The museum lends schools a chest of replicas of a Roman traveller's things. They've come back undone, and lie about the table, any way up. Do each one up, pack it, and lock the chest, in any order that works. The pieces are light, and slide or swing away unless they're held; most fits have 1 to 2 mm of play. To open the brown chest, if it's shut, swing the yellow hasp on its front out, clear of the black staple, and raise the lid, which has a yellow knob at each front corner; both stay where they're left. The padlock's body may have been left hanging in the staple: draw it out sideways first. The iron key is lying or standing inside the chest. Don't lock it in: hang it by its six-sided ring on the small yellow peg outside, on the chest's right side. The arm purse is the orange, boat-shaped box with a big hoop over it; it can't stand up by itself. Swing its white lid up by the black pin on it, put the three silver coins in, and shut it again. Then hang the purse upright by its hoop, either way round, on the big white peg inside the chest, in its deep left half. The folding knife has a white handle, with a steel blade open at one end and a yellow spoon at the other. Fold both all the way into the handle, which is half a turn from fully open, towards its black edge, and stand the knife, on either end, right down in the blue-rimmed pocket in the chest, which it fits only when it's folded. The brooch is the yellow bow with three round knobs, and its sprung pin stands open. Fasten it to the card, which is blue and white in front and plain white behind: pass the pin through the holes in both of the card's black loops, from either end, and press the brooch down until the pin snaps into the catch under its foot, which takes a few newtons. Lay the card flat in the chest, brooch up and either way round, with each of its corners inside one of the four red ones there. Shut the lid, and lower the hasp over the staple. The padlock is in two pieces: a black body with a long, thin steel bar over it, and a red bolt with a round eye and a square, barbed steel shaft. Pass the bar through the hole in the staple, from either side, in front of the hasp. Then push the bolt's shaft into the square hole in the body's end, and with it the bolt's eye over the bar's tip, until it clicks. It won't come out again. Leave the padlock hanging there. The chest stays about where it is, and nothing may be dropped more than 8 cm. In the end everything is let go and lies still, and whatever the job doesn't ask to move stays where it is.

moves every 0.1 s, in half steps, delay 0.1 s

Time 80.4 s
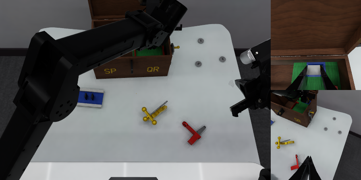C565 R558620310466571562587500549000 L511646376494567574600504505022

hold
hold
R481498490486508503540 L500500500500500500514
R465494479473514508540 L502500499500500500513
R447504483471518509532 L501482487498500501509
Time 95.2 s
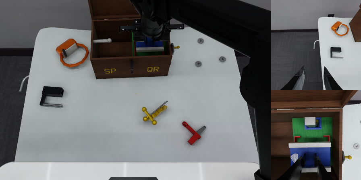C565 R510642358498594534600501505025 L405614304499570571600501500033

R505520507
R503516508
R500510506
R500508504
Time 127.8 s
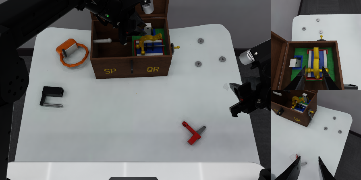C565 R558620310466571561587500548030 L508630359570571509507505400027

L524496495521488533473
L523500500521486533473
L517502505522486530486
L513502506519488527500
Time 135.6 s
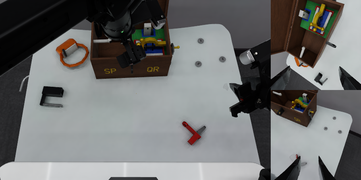C565 R558620310466571561587500548030 L490617339502593537549531419087

L438506493489456487500
L439508497489456487500
L441510501490456489500
L443512502490458489500
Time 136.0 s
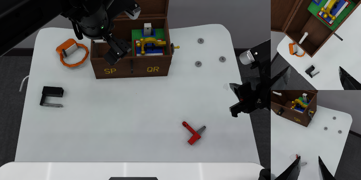C565 R558620310466571561587500548030 L478618339500595531572522434087

L444516506490458491500
L445518507490456491500
L447520511490456491500
L447522513488456492500
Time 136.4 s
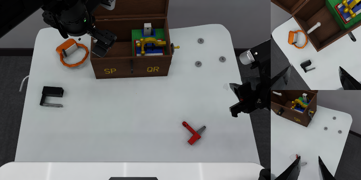C565 R558620310466571561587500548030 L467620341498596526588514455087

L449526519488456492500
L452530520488456492500
L453530524490456491500
L457530527491456493500
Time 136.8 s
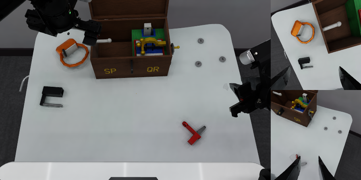C565 R558620310466571561587500548030 L457624346497598520598507480087

L458534530489456493500
L461536532489456493500
L462538531489456493500
L463540533489456493500
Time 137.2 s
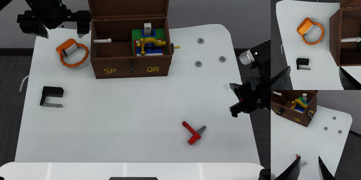C565 R558620310466571561587500548030 L450630353497599514600502507087

L467544538489456493500
L470548539489456493500
L474554539490454495500
L476558539490454495500
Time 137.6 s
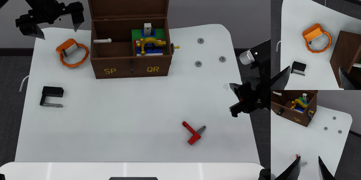C565 R558620310466571561587500548030 L444639361498600509594499534087

L482562537488456496500
L488560530490462495500
L492550518490470497500
L495542510493476498500
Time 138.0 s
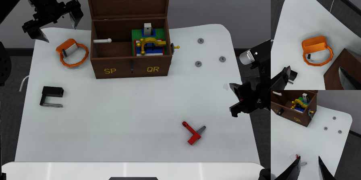C565 R558620310466571561587500548030 L441649368499600504583498556087

L496538506493480498500
L497536503494484500500
L499530503496488500500
L498524501496490500500
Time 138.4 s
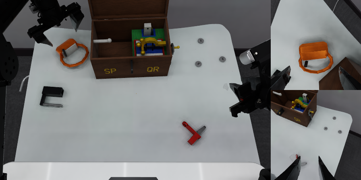C565 R558620310466571561587500548030 L441655369500600501577499563087

L497522503497490499500
L496522501496492501500
L496522501496492501500
L496522501496492501500
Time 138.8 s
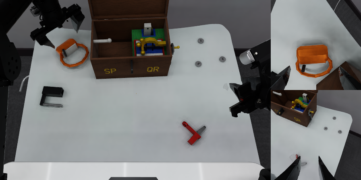C565 R558620310466571561587500548030 L441658370501600501574499567087

L497518499496492501500
L497510497
L497506497
L497506497
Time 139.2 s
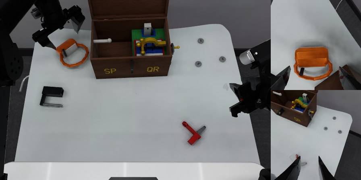C565 R558620310466571561587500548030 L441660370501600500572499569087

L497506497
L497506497
L497506497
L497506497
L496506495
L496506495
L496508495
L496506495
L496506495
L496508495
L491532493
L485556488494496502500
L486554492
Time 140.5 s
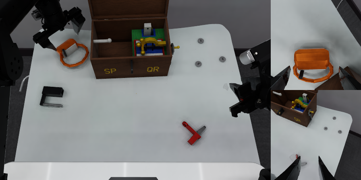C565 R558620310466571561587500548030 L440664369500600499572501569087

L492540501
L499534503501498502500
L501532502500500500500
L500522500500500500476
